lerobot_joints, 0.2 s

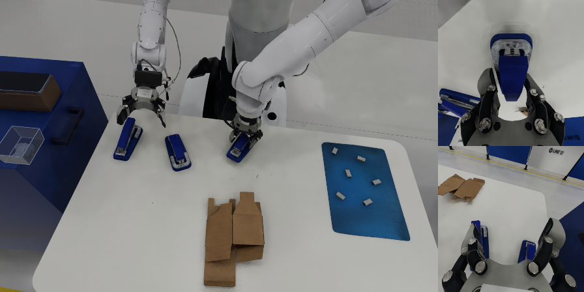R joints -100 -65 91 -103 -76 -1 1, 447 -322 141, 97 8 -23, 13 -98 17, 116. L joints -5 -97 39 -61 143 -29 43, 395 -31 31, 2 -1 -100, 48 88 0, 52. Camera 926 -90 729, -59 -2 -81, -7 100 3
{"right_j1.pos": -99.8, "right_j2.pos": -64.9, "right_j3.pos": 91.0, "right_j4.pos": -102.9, "right_j5.pos": -76.0, "right_j6.pos": -0.6, "right_j7.pos": 0.6, "right_grip.pos": 100, "left_j1.pos": -5.0, "left_j2.pos": -97.2, "left_j3.pos": 39.2, "left_j4.pos": -60.5, "left_j5.pos": 142.9, "left_j6.pos": -28.6, "left_j7.pos": 43.2, "left_grip.pos": 45}

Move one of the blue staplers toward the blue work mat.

{"right_j1.pos": -99.8, "right_j2.pos": -64.9, "right_j3.pos": 91.0, "right_j4.pos": -102.9, "right_j5.pos": -76.0, "right_j6.pos": -0.6, "right_j7.pos": 0.6, "right_grip.pos": 100, "left_j1.pos": -5.2, "left_j2.pos": -92.3, "left_j3.pos": 35.3, "left_j4.pos": -66.2, "left_j5.pos": 138.6, "left_j6.pos": -37.0, "left_j7.pos": 37.5, "left_grip.pos": 34}
